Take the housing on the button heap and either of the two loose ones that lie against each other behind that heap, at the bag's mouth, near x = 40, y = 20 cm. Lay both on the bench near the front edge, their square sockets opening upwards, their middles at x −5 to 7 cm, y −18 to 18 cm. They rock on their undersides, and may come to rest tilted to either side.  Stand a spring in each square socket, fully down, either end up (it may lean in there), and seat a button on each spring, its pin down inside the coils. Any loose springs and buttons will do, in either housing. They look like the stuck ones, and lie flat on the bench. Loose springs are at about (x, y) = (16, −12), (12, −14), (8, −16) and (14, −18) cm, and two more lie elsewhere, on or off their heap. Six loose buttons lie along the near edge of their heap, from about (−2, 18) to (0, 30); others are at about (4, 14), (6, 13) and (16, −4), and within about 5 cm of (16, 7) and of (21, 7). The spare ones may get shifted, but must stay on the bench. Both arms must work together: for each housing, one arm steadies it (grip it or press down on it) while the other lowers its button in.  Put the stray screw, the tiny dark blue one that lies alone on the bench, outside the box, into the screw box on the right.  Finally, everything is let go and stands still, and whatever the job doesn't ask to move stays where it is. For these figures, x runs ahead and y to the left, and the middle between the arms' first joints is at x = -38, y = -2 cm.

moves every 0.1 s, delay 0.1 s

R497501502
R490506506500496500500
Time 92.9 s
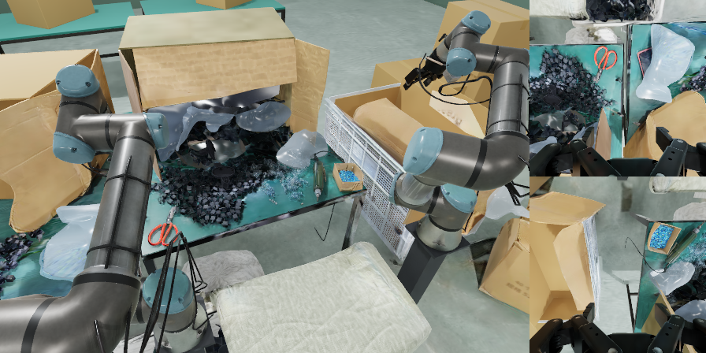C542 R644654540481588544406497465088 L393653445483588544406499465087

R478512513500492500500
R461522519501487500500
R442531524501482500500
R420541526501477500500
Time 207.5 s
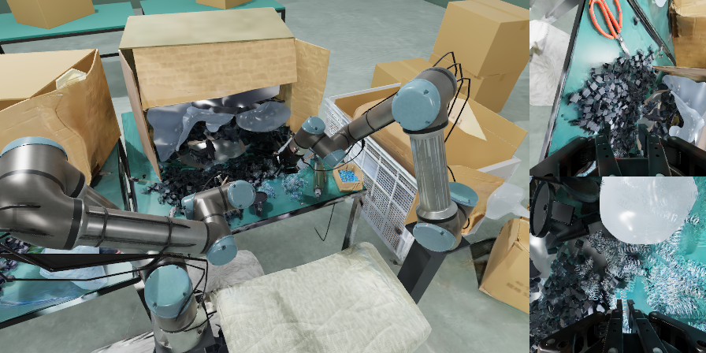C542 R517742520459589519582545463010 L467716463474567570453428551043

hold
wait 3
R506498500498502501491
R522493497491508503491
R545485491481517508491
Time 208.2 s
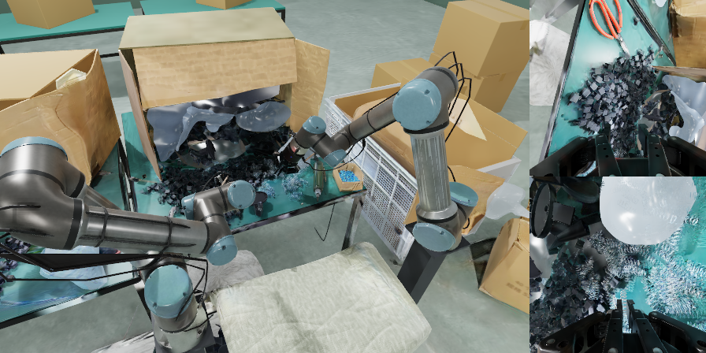C542 R517742520459589519581545464010 L467716463474567570453428551043

R569476481469527513491
R586468468459536517491
R593463455452542521491
R590461445449545523491
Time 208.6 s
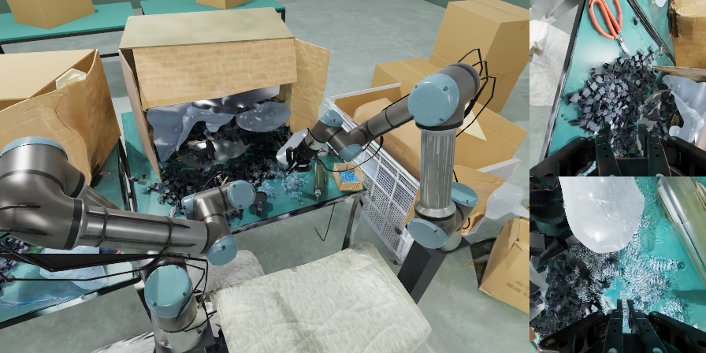C542 R532736516453588508567542439010 L467716463474567570453428551043

R579463441450544524491
R562468445455539522491
R543476456465530518491
R526484470477520512491
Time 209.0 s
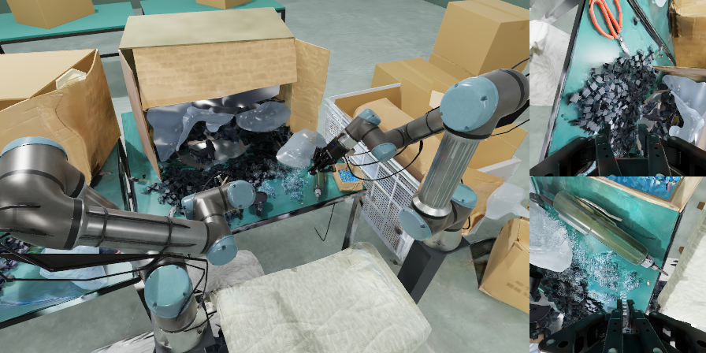C542 R552727503437577494533519407010 L467716463474567570453428551043

R514491482486512508491
R507496491493506504491
R503498496496503502491
R501499498
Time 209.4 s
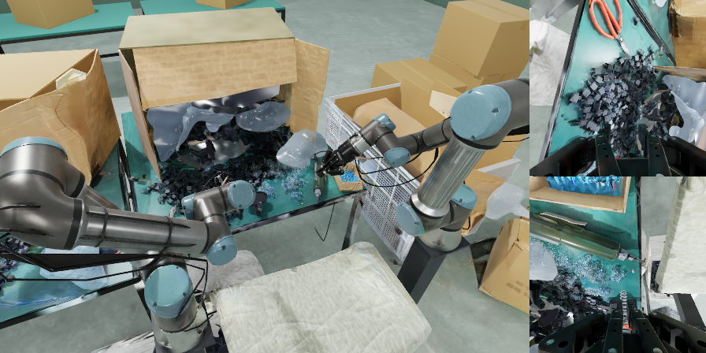C542 R557724498430571492519508402010 L467716463474567570453428551043

hold
hold
hold
hold
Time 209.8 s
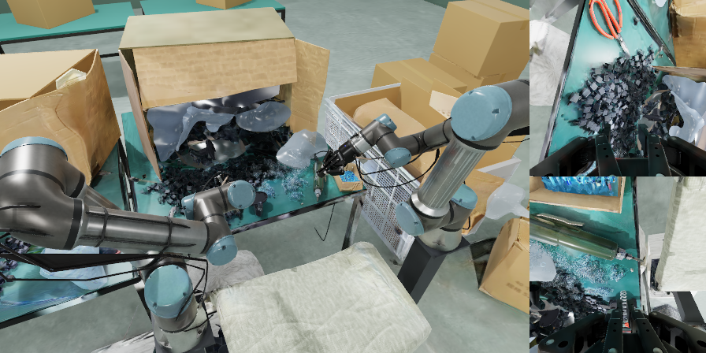C542 R557724497429570491518506402010 L467716463474567570453428551043

hold
L501499502
L504495510499499500500
L509490522499499501500
L515486539498499502500
L518484559498500503500
L517485580498500504500
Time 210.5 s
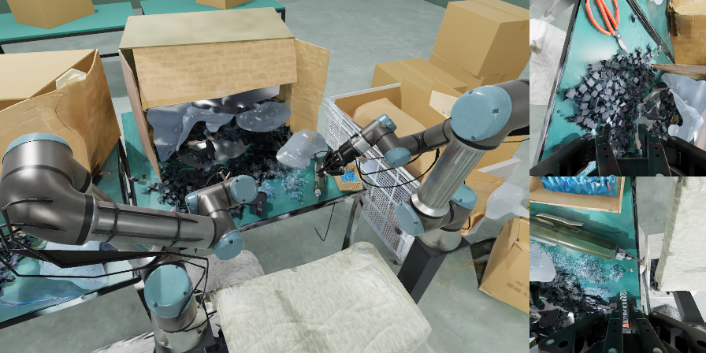C542 R557724497429570491518506402010 L469714468473567569453428551043

L512491600498500506500
L501499618499500507500
L486511632499500508500
L483512606500500506500
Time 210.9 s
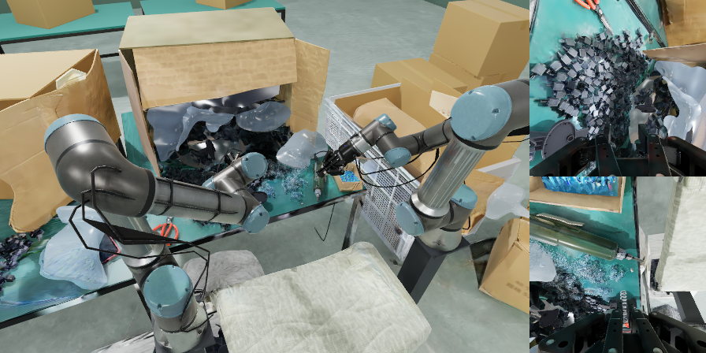C542 R557724497429570491518506402010 L473711486470567568456427553043

L469522610501500507500
L454531610501500508500
L438540613502499510500
L447534588501499508500
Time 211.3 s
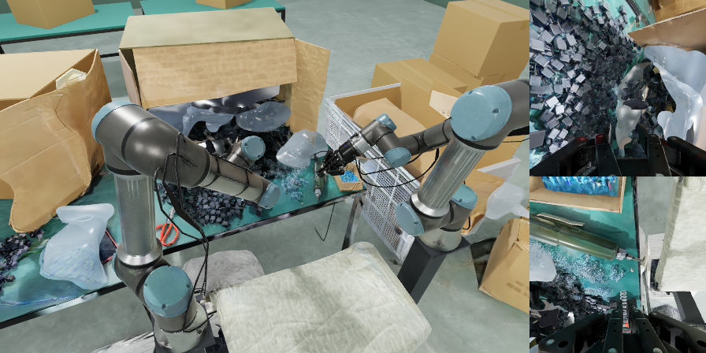C542 R557724497429570491518506402010 L467716517466565568461424553043

L438539582502499508500
L436539571502499508500
L437538561502499508500
L447532547501499506500
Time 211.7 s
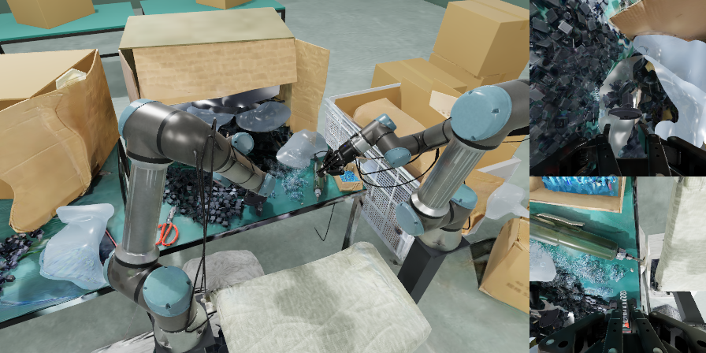C542 R557724497429570491518506402010 L454724536461562568465422551043

L463523531501500504500
L477514518
L488508510
L494504505
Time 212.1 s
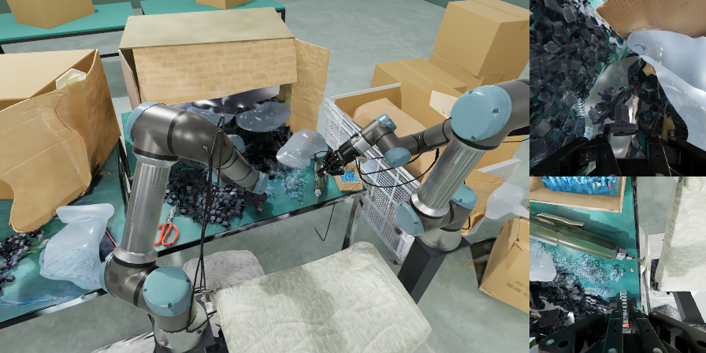C542 R557724497429570491518506402010 L442731547458559569469419550043

L497502502
hold
hold
hold
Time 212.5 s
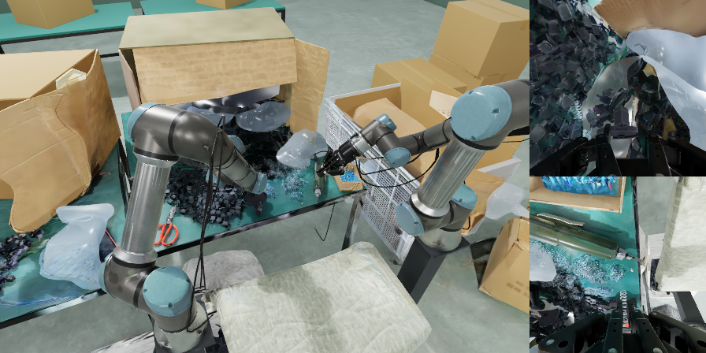C542 R557724497429570491518506402010 L441732548458559569469419550043

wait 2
L497507510500499500500
L488523528500497499500
L482532537501496499500
L483529533501497499500
L487521524
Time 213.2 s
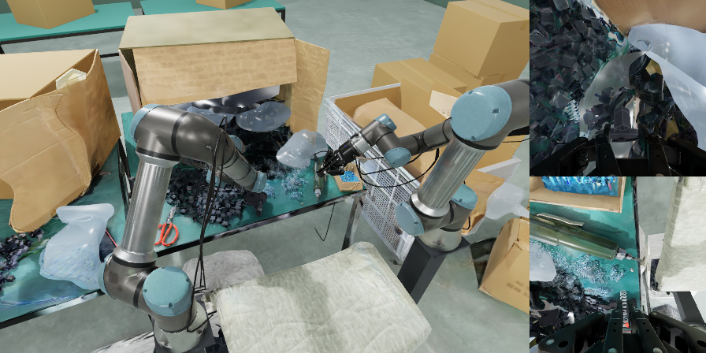C542 R557724497429570491518506402010 L440735552457559569468419550043

L492512514
L496506507
L498503503
L499501502
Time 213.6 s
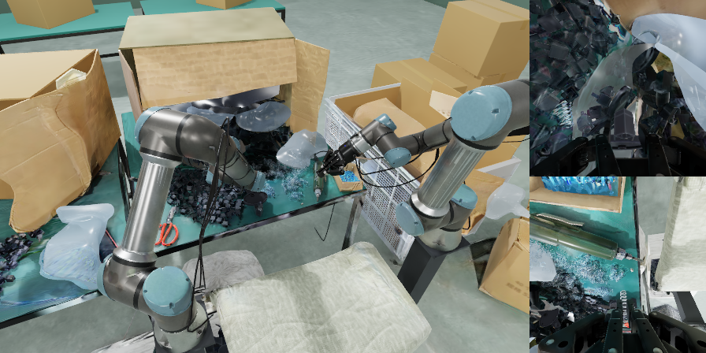C542 R557724497429570491518506402010 L437740557457559568467419548043

hold
hold
hold
hold
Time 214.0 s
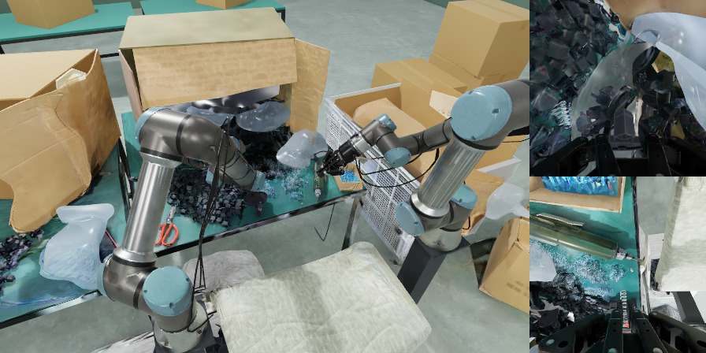C542 R557724497429570491518506402010 L437740558457559568467419548043

hold
L500500499499500500460
L500500499499500500460
L500500499499500500460
hold
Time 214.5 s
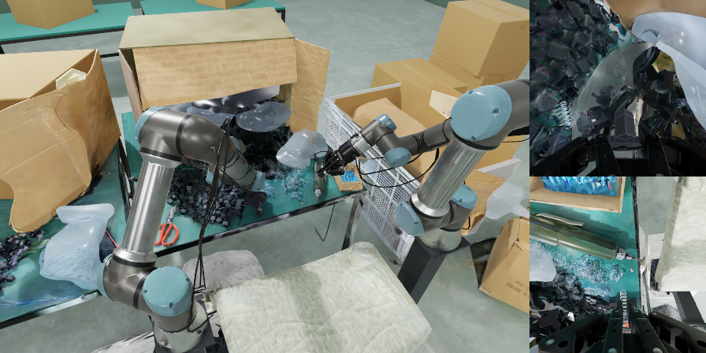C542 R557724497429570491518506402010 L437740558456559568467419549038

L500498500500500500468
L500498500501500500468
L501494499501500500468
L501490497
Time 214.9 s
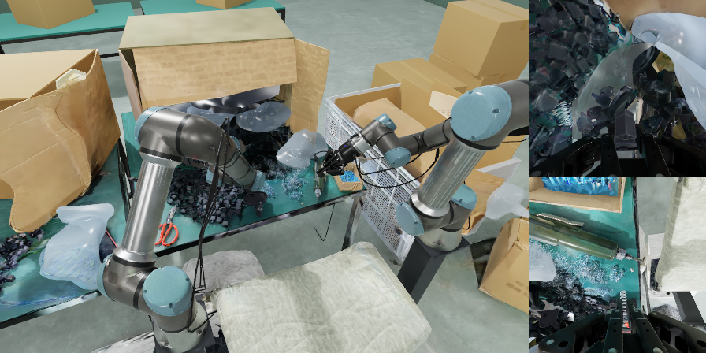C542 R557724497429570491518506402010 L437740558457559568467419549032

L502483495
L503477494
L506461486503496495490
L508446480506491490490
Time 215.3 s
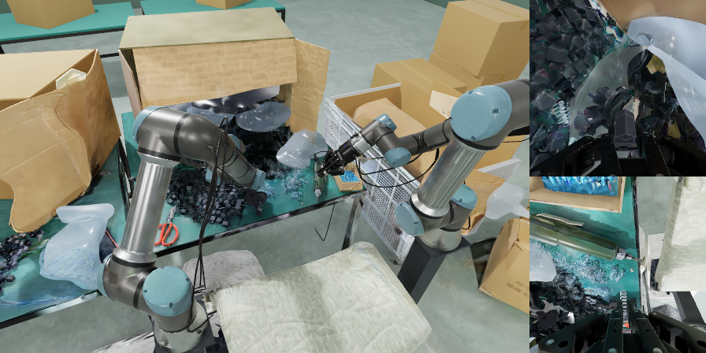C542 R557724497429570491518506402010 L437736557457559568467419548032

L507454482514481478490
L506466486521471467490
L503481491527464458490
L502491495531459453490
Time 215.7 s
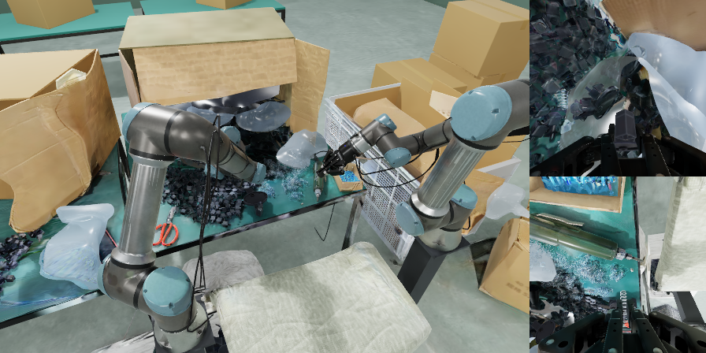C542 R557724497429570491518506402010 L438726553457559568453421539032

L501496498533457450490
L501499499534455448490
L501500500534455448490
L501500500534454447490
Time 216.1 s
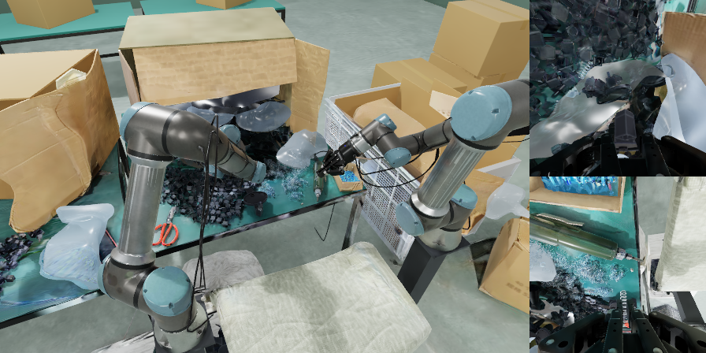C542 R557724497429570491518506402010 L439724552457559568415447492032

L501500500526466460490
L501500500518477473490
L501500500510487485490
L501500500505493492490
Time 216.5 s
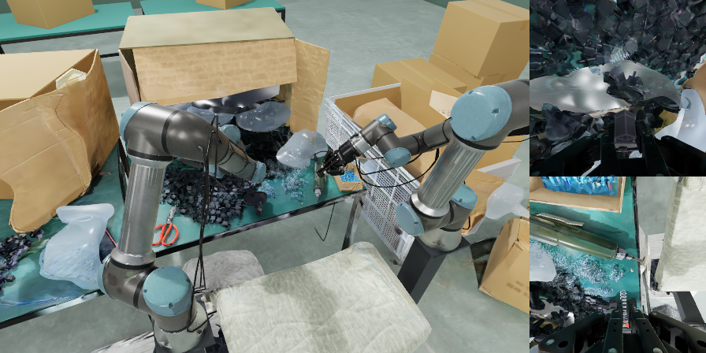C542 R557724497429570491518506402010 L439724552457559568411483458032

L501500500502497496490
hold
hold
hold
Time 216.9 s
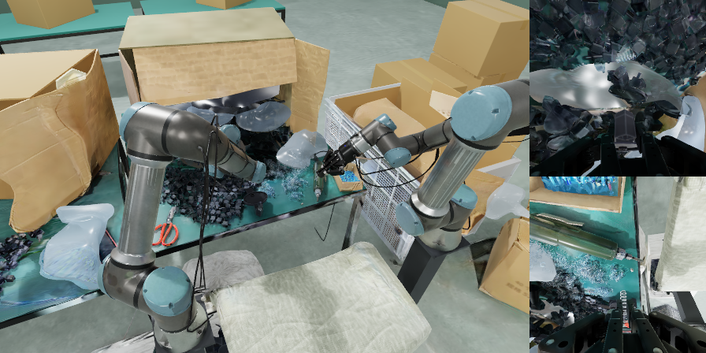C542 R557724497429570491518506402010 L439724552457559568413491452032

hold
L508502498
L531507490499502499490
L564515477499503498490
L599523459498505497490
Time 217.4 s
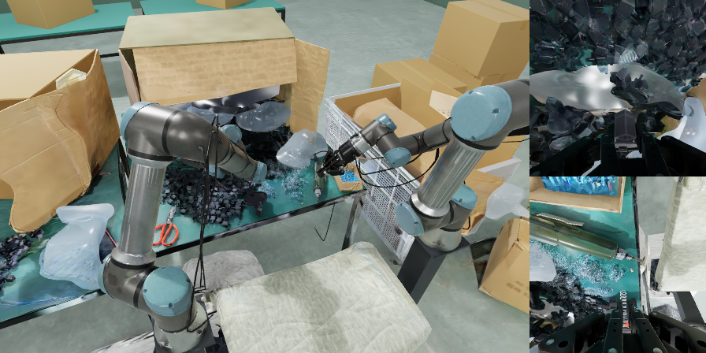C542 R557724497429570491518506402010 L442724551458559568412492453032

L630530439498507496490
L608525446498506497490
L620528430498507497490
L586520445499505498490
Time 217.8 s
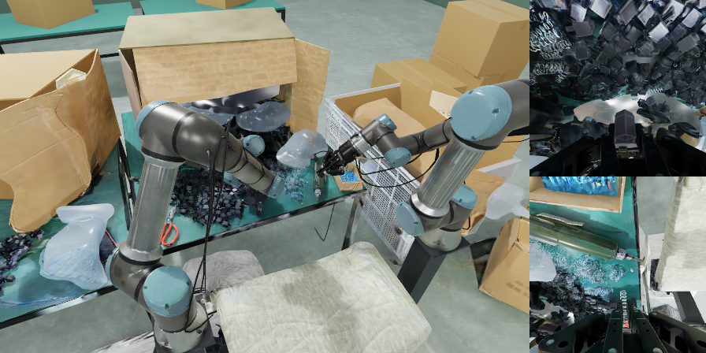C542 R557724497429570491518506402010 L468730540463562569410494457032

L599523427499507498490
L607525410500508498490
L586520424500507499490
L589521412501508499490
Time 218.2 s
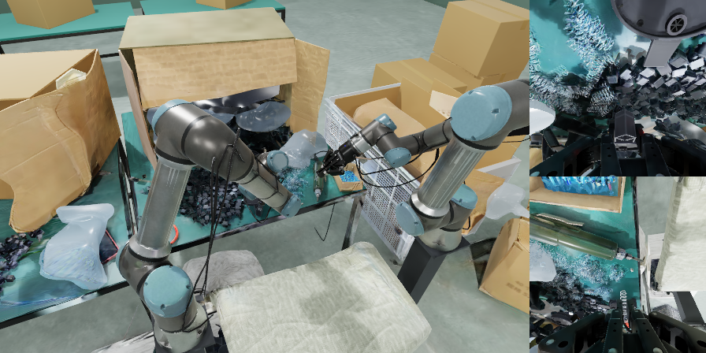C542 R557724497429570491518506402010 L493736523468563571408495462032

L582519407502508499490
L577518404503509499490
L566516410504508500490
L548512429503507500490
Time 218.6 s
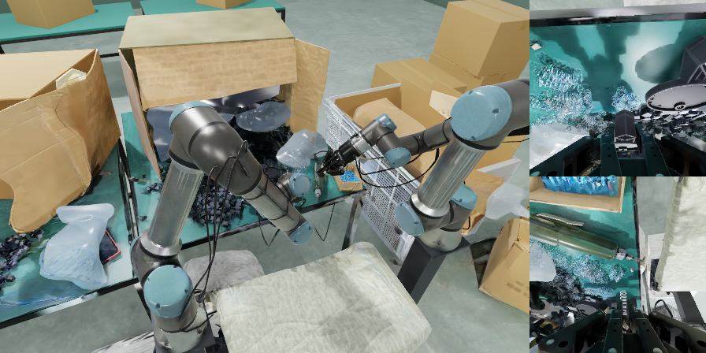C542 R557724497429570491518506402010 L511740504473563573405497468032

L530508452503505500490
L516504472502503500490
L508502486
L503501493
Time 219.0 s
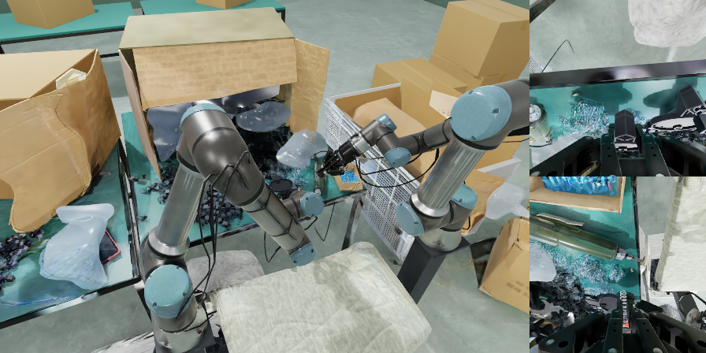C542 R557724497429570491518506402010 L523743487477561576404498473032

L501500497
hold
hold
hold
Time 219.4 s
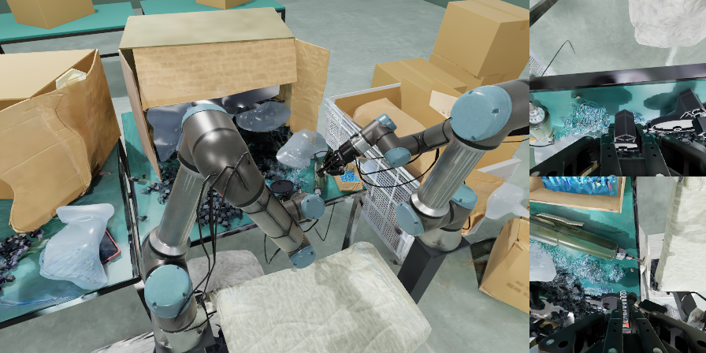C542 R557724497429570491518506402010 L523743486478561576404498473032

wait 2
L500508501
L500521501
L500528501499501501490
L499525501
L499519500
L499512500
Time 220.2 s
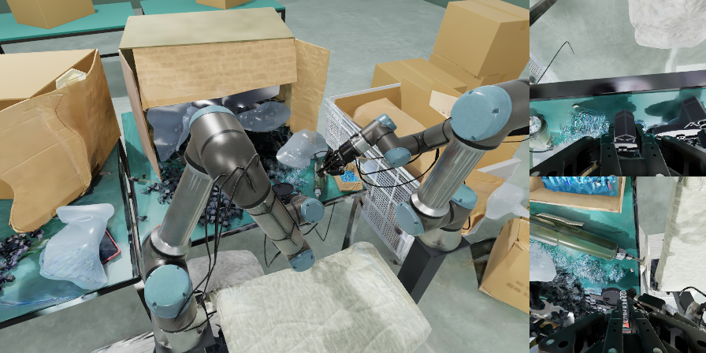C542 R557724497429570491518506402010 L523748486478561576404497474032

L499507500
L500504500
L500503500
hold
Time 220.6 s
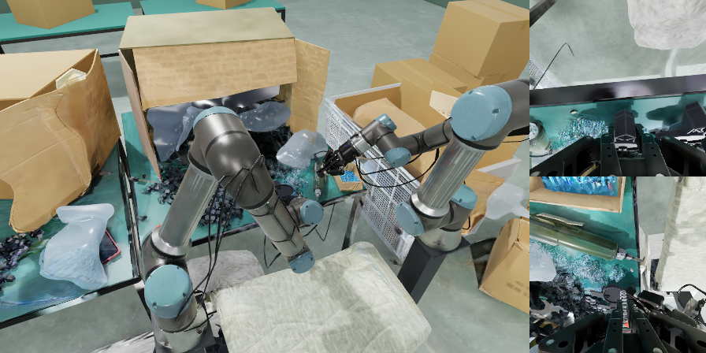C542 R557724497429570491518506402010 L523750486478561576403497474032

hold
hold
hold
hold
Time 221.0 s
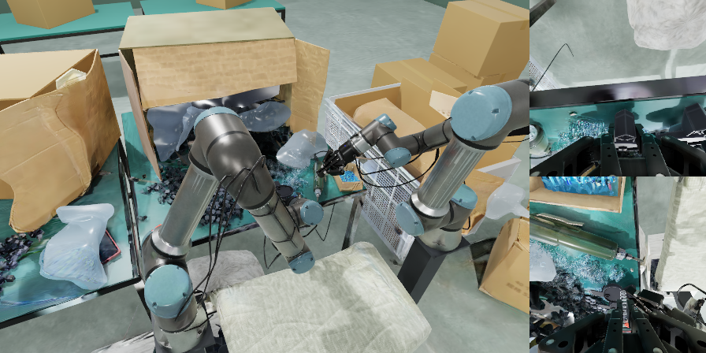C542 R557724497429570491518506402010 L523750486478561576403497474032

hold
L500499500500499500518
L500499500500499500518
L500499500500500500518
L500499500501500500518
